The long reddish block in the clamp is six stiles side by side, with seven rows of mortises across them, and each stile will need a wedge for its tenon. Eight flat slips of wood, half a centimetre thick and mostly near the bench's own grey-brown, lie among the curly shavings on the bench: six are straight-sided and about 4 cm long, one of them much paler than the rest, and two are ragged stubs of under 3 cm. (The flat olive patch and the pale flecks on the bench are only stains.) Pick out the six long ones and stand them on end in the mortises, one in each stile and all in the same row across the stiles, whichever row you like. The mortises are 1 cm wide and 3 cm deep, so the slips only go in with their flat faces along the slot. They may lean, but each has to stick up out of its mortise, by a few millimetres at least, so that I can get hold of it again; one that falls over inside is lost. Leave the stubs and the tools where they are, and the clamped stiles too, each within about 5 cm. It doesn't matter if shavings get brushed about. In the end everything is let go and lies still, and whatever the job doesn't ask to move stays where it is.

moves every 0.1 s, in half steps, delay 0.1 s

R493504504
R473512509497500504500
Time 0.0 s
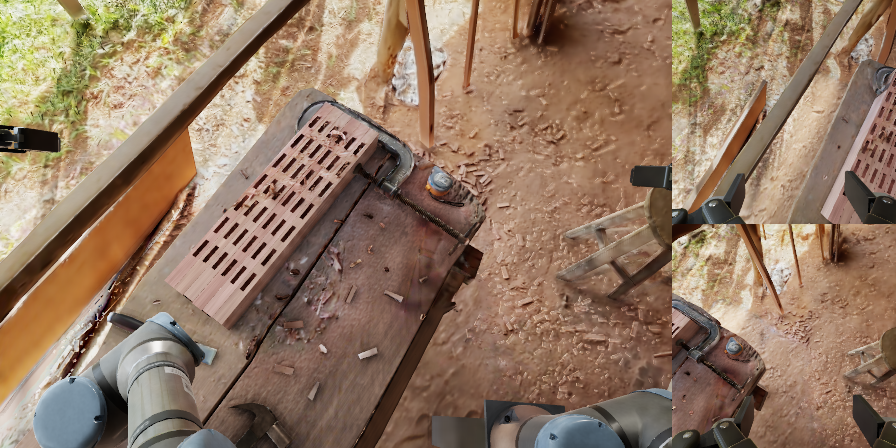C568 R621650331502587550600500495088 L391655346505589545600498494088

R440528520494498505500
R402546528488496508500
R357566533486496512500
R316584532481494512500
R279602521478494514500
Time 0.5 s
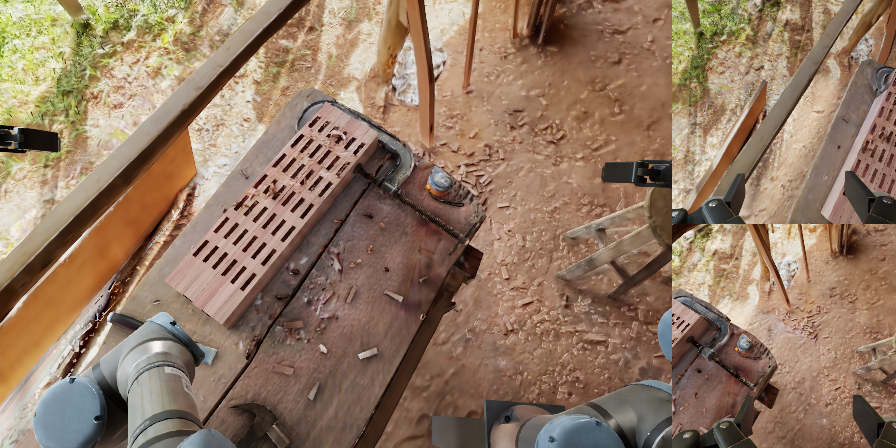C568 R607656334498589546600504496088 L391655346505589545600498494088

R247616502474494511500
R297592494480496508500
R283600472478496505500
R269608446479496502500
R315588451482496500500
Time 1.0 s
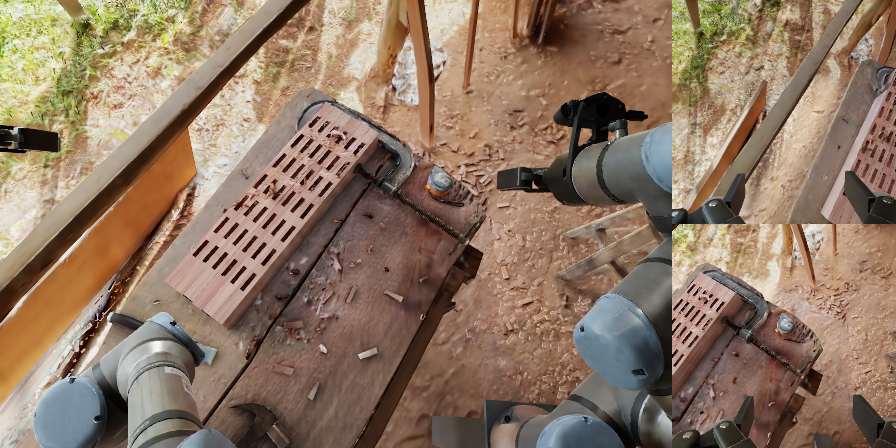C568 R570672333492594534600509498088 L391655346505589545600498494088

R296600423483496498500
R287608396482496496500
R332588409487498496500
R322598382488498495500
R324602359489498492500
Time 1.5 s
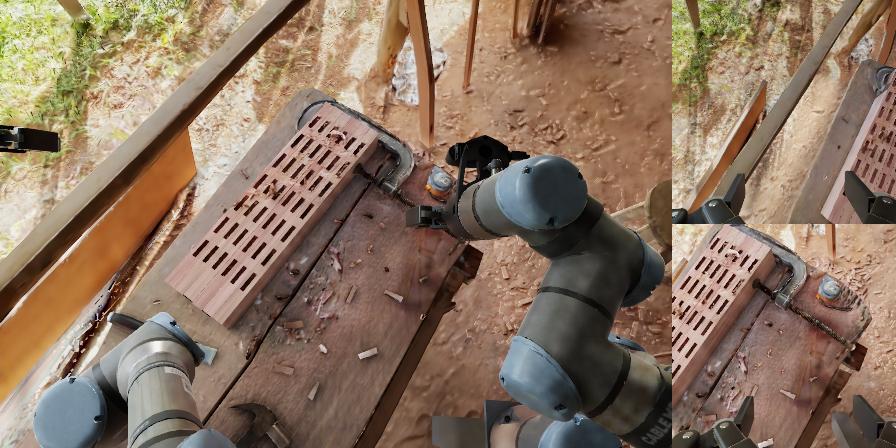C568 R541687320493596525600508499088 L391655346505589545600498494088

R321610331490498489500
R363588361494498492500
R376588350495498491500
R394584350497498490500
R404584345500498491500
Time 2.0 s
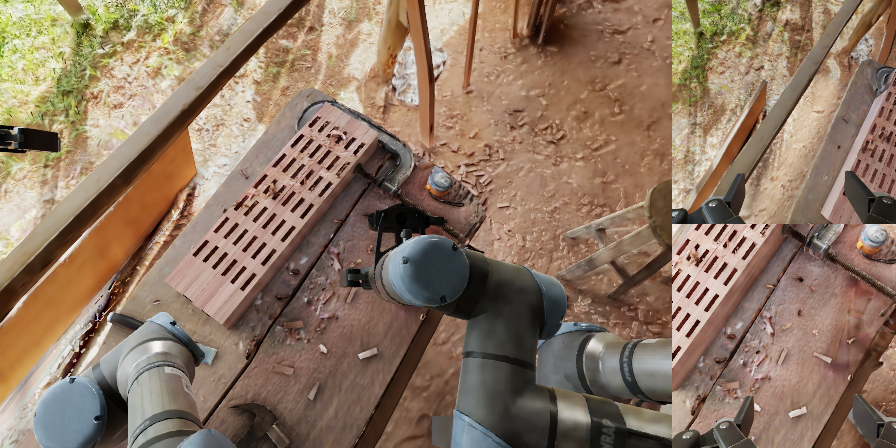C568 R521699300496598522600504500088 L391655346505589545600498494088

R419578351500498491500
R438566370501498493500
R458550400502498495500
R473532435
R485520463
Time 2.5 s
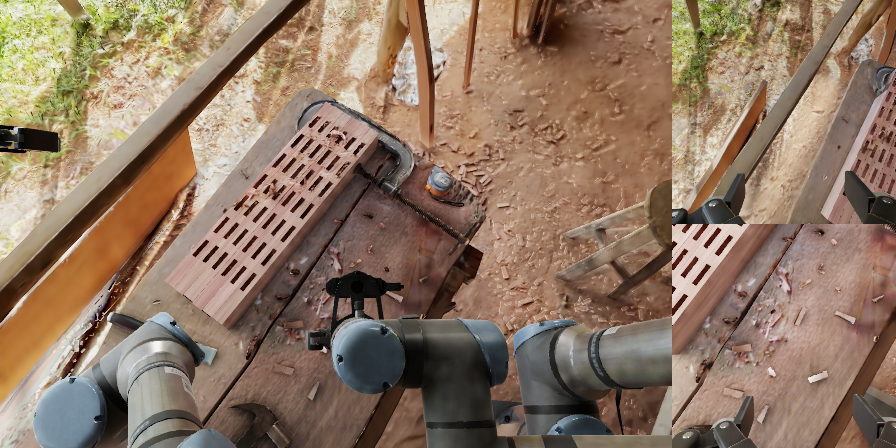C568 R510709281500598522600500501088 L391655346505589545600498494088

R493510481
R498506492
R500504496
hold
hold
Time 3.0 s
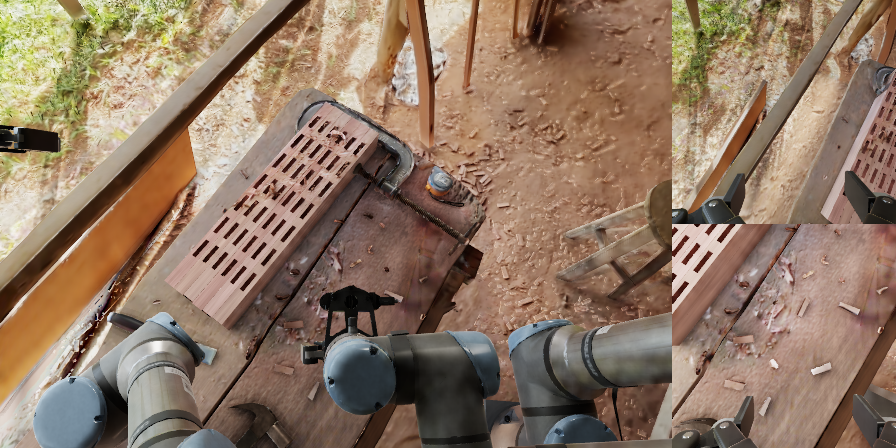C568 R510711278500597522600500501088 L391655346505589545600498494088

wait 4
R498500501
R492506502498496501500
R483514502496490502500
R473524500495484503500
R462536501491476505500
R452548502489470505500
R443558502488462508500
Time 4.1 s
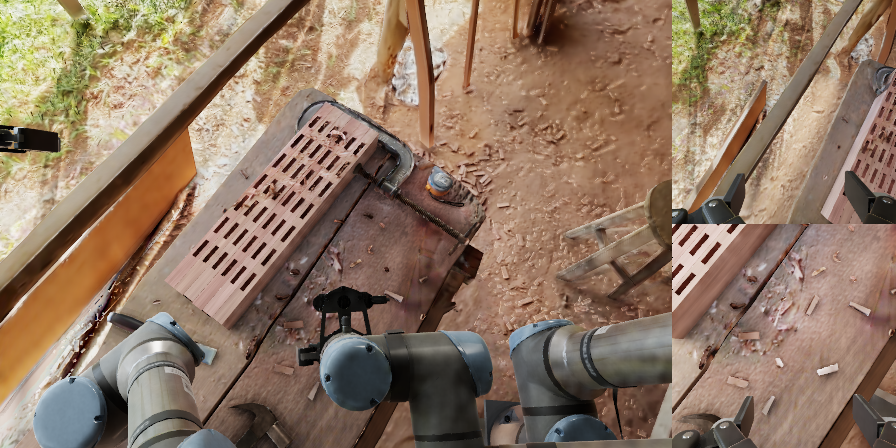C568 R506714278497598520600501509088 L391655346505589545600498494088

R436566506488456511500
R430572509488450515500
R428576513489446517500
R426580518490440521500
R428582521492436524500
